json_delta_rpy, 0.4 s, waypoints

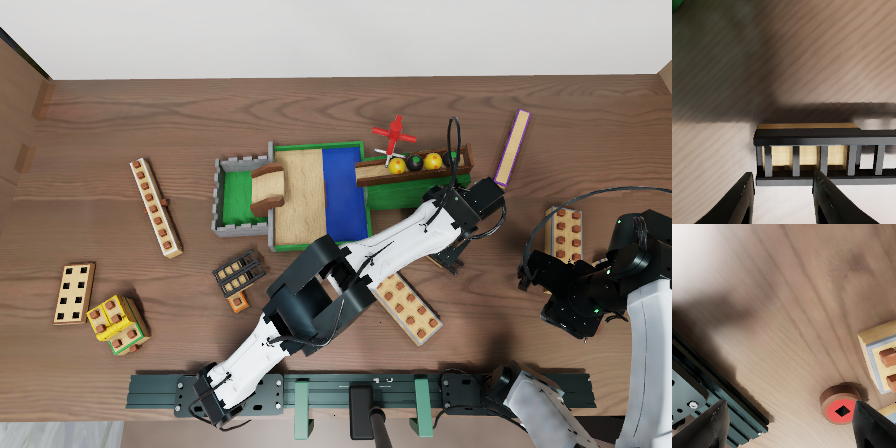R 150 -330 145, 0 0 -100, 81 -59 0, 57. L 291 -153 54, 14 -11 -98, -65 -76 -1, 29. Camera 60 37 806, 34 2 -94, 0 -100 -2

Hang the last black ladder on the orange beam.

{"right": {"position": {"x": 0.0, "y": 0.0, "z": 0.1}, "grip": 0.64}, "left": {"position": {"x": 0.4, "y": -1.0, "z": -21.6}, "rotation": {"roll": 0.1, "pitch": 0.8, "yaw": -0.1}, "grip": 0.31}}
